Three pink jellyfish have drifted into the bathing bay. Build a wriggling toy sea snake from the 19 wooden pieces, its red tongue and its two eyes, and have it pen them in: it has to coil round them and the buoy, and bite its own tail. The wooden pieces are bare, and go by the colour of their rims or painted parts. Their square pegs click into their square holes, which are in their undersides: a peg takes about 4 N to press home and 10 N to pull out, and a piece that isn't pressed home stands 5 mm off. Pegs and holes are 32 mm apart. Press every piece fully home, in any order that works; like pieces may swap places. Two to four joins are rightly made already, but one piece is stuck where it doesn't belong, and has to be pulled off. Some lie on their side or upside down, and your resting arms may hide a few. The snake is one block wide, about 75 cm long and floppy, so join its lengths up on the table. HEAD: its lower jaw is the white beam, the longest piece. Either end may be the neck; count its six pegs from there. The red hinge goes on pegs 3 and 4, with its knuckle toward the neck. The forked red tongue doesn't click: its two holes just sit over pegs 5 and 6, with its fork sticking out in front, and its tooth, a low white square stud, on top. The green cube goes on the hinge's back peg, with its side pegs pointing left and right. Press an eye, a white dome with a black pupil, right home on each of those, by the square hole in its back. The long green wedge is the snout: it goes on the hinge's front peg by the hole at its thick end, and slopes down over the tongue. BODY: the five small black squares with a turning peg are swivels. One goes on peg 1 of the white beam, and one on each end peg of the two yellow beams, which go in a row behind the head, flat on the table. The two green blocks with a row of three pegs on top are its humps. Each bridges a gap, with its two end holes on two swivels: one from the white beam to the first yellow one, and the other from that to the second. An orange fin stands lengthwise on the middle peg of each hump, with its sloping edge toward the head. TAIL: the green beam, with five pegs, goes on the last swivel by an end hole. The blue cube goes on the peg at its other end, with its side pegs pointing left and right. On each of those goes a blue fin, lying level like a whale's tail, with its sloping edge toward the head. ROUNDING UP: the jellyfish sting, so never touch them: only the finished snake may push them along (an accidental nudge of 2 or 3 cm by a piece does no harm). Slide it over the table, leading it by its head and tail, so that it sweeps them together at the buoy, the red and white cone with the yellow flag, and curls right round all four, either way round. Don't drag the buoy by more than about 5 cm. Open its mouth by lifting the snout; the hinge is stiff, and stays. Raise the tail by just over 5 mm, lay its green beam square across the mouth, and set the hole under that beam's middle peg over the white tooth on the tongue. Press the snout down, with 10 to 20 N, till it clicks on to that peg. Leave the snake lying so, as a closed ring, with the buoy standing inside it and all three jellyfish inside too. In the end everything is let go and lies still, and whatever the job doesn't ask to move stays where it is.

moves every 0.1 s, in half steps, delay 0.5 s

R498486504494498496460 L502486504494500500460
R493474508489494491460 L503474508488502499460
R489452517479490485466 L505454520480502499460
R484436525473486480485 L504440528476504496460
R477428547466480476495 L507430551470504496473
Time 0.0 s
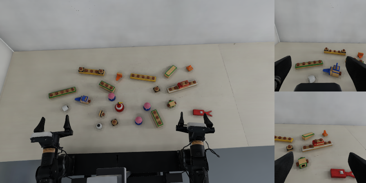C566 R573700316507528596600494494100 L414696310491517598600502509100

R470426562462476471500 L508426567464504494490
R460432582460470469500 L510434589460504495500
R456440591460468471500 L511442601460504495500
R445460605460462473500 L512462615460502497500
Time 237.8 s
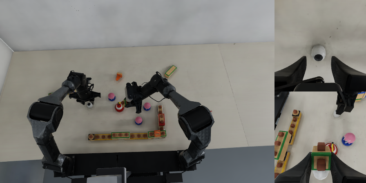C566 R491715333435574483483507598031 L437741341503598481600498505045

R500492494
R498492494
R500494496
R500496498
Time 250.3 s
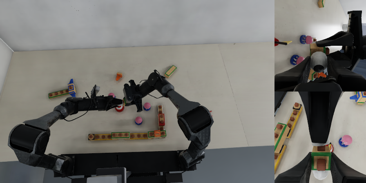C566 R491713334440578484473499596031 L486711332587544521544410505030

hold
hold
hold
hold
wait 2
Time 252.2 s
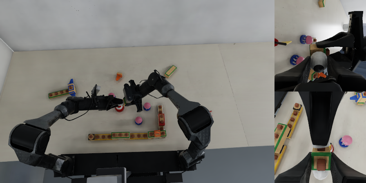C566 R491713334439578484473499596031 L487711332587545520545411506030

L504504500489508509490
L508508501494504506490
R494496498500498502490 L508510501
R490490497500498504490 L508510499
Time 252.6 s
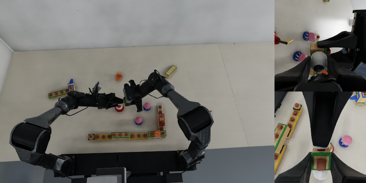C566 R491713334439578484473499596031 L487711332585552511552415508030

R486484495 L506510496
R482480495502498506490 L506512498498500502490
R478474493501498508490 L506514496
R476470492501498510490 L506514496
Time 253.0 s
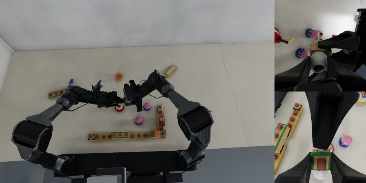C566 R491713334439578484473499596031 L487711332582557505556418510030

R476472492501498510490 L506514496
R472468492501498510490 L506516494496498502490
R471462490501498512490 L508518495494494502490
R469462490501498512490 L508518495494494502490
R469462490501498512490 L506518494496496502490
R469462490501498512490 L507516492496496502490
R469462490503498512490 L504516496498504502490
R469462490503496512490 L504516498500510504490
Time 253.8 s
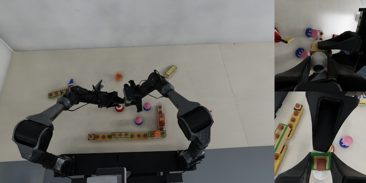C566 R491713333440578483472499596031 L488712332582557505556418510030

R469462490503496512490 L504516498500510504490
R469462488501496512490 L504516496498506502490
R469462486501494514490 L507516492498502502490
R469462486503494514490 L507516490498498502490
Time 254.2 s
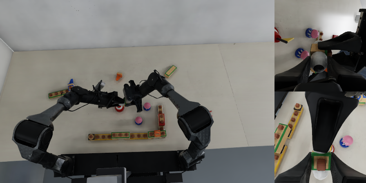C566 R491713333440578483473499596031 L488712332582556505556418511030

R469462486503494512490 L507516490
R469462486503494512490 L507516490
R469462486501494514490 L507516490
R469460486501494514490 L507516490
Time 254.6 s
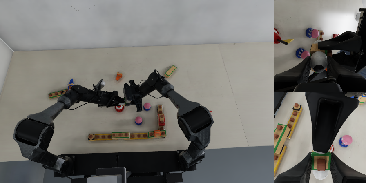C566 R491713334440578484474499597031 L488712333582557503556418509030

R469462486503494512490 L507516490
R469462486501494512490 L507516490
R469460486501494514490 L507516490
R469460486501494514490 L507516490
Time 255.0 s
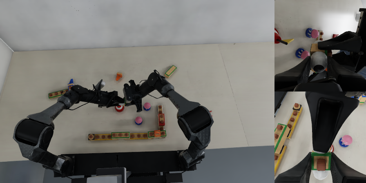C566 R491713334440578484474499596031 L488712333582557504556418510030

R490484497502498506490 L500506496500498502490
R512508507502500498490 L492496501502496500490
R508506507 L494496502
R506504504 L494498500
R506502502 L494498500
R506504502 L494498500
R506504502 L496498500
R504504502 L496498500
R506504502
R506504502
R506504502
R506504504
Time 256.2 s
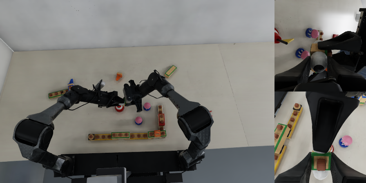C566 R491713334439578484473499596031 L488712333582557504556418510030

R504504504
R504504504
R504502504
R504502504
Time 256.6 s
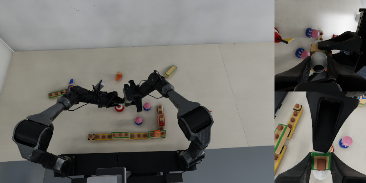C566 R491713333439578484473498596031 L488711332582557505556418510030

R504502504
R504502504
R504502504
R502502504
R502502502
R502502502
R502502502
R500502500 L502500498
R498500498 L504498496
L504500496500502500516
R498500496 L504500496500502500516
R498500496 L504500496498502500513
R488494493 L504502496
R483490491 L504502496
R483490491498498506490 L504502496
R484490493 L504502496
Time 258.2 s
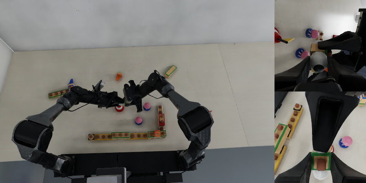C566 R492714334440578484473498596031 L488711332582557505556418510037

R486492493 L502502498
R490494493
R494496496 L486490499
R496496498 L468480498
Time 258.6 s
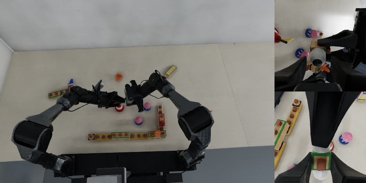C566 R493715334441579485473498596031 L488711332582557506556418510044

R520502499498500496490 L441478508508506505500
R544508499497502492490 L423478519519512511500
R577518493493506484490 L407500536533522522507
R605528489491508477490 L401520546542532531507
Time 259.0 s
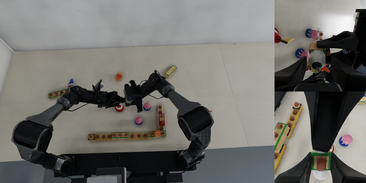C566 R492714334439578485474499596031 L487711332582557505556418510044

R632534475486510471490 L394538553546538535500
R647536464484512467490 L390550553544542539500
R652536452480512467490 L382554550541544541500
R650534444478514466490 L377552548539546541500
